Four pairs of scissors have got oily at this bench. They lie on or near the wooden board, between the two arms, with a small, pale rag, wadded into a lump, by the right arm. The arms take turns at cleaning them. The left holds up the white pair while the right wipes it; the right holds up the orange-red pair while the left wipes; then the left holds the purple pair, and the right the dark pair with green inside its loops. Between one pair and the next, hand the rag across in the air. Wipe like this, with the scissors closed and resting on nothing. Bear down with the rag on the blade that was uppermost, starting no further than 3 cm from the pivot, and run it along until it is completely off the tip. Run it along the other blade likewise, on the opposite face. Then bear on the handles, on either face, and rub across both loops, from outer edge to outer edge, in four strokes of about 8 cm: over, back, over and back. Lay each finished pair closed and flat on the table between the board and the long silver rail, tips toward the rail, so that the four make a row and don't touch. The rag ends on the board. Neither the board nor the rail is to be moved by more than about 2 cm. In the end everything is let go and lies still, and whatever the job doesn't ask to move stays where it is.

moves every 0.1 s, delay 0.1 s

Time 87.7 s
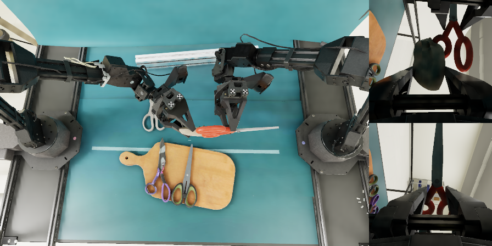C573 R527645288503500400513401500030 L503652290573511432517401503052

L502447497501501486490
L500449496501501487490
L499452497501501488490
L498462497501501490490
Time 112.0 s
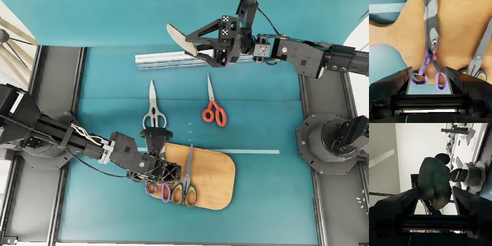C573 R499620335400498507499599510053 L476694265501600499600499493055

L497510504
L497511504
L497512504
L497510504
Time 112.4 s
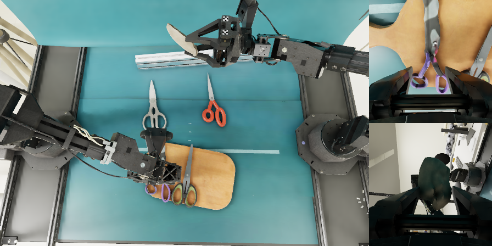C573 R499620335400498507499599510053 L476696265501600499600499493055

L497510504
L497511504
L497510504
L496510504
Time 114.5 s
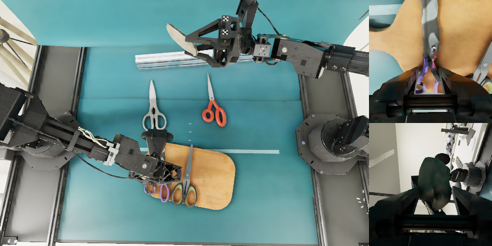C573 R499620335400498507499599510053 L476700265501600499600499493034

L500500500500500500467
R499499496497498501490 L500495500
R500498494496497502490 L500490500
R498497489492494502490 L501475502499501500490
R497498484489492502490 L502463503499503499490
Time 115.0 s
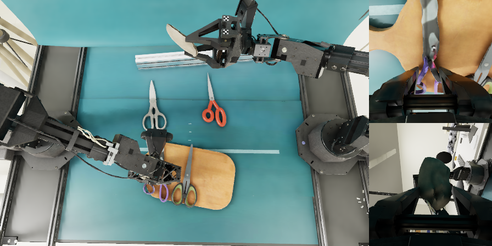C573 R499619334400497506498600508053 L476699265500600499600500493034

R498499487491493502490 L502468502500503499490
R497499487492493501490 L502468507500504499490
R496500487492493501490 L502464512500505499490
R496499486491492501490 L503458515500506499490
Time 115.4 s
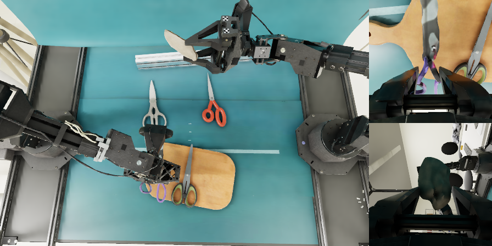C573 R498618330400495498495600495053 L475687266500600499599500488034

R496500489494494501490 L503469512500504499490
R496500488494494500490 L502471513500503499490
R495500487492494500490 L502467516500504499490
R494501484491492500490 L502461520500505499490
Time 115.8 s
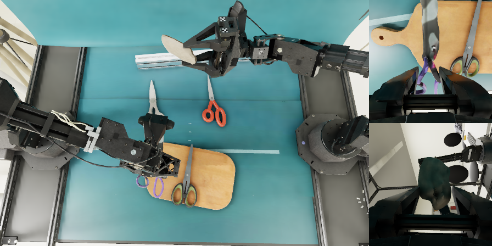C573 R497618328401493492494599488053 L475678269500600499599500483034

R495500487494494500490 L502470516500503499490
R495501487494494500490 L501470516500503500490
R495500486492493500490 L501467518500504500490
R494501484491491500490 L502461522500504499490
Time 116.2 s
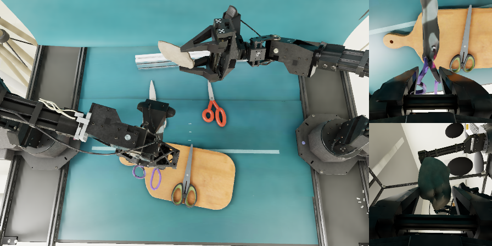C573 R495618324401492486496597478053 L475666275499600499597501477034

R496501487493493500490 L502471517
R495501487493493499490 L501470517500502499490
R495500487492493499490 L501467518500504500490
R494501485492492499490 L501462522500504500490
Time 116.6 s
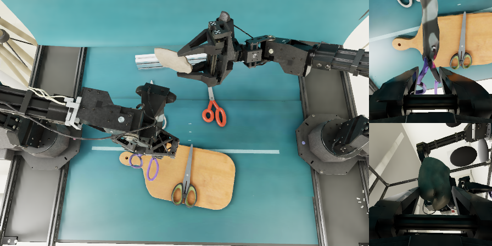C573 R494619321403491479498595468053 L475656280499600499596501473034

R495501487494493499490 L501471517
R495501487494493499490 L501471517500502499490
R494501486494493499490 L500468517500504499490
R494501484494493499490 L500467519500504498490
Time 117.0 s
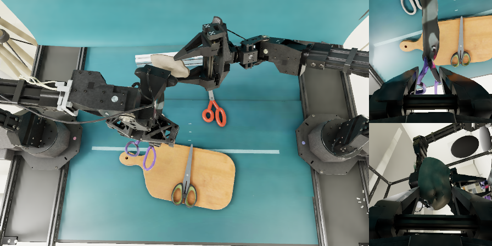C573 R492619318404490472502592461053 L475646286498600500595501469034

R495501486495494499490 L500471517
R494500484496494499490 L501477513500502499490
R494501482497494499490 L501481510
R494501480498495500490 L501485508
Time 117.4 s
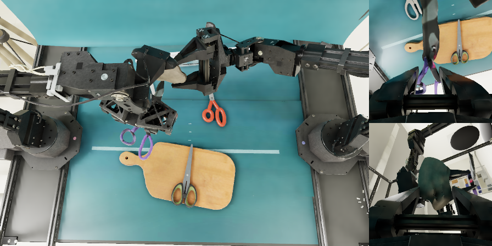C573 R490620315406490467506590457053 L474637291500600500594500466034

R494500483498496500490 L501489507500501499490
R495499486498496500490 L502491506
R497499490 L502495504
R498500491 L502497503
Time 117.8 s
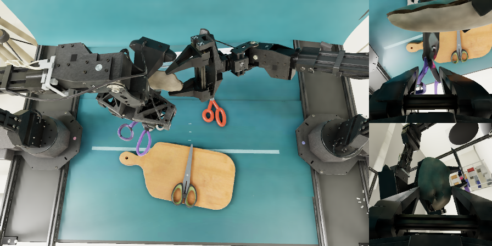C573 R488620310408490463508589456053 L474633292500600500594500465034

R498499490 L502499503
R497500488499497500490 L502499503
R497500488 L502499503
R498499491 L502500503
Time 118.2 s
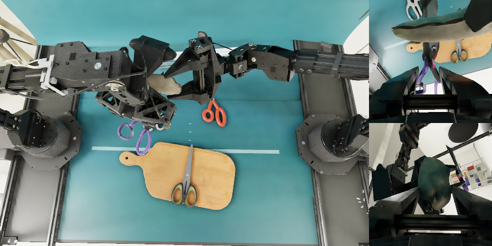C573 R487621308408489462508589455053 L474632292500600500594499465034

R499499493 L501500501
R499499495
R500499496
R500498496
R500499496
R500498497
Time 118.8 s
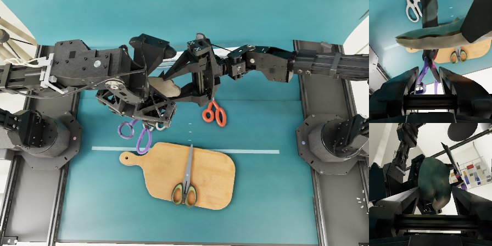C573 R487621307409489461509589455053 L474632293501600500594499465034

R500499497
hold
hold
hold
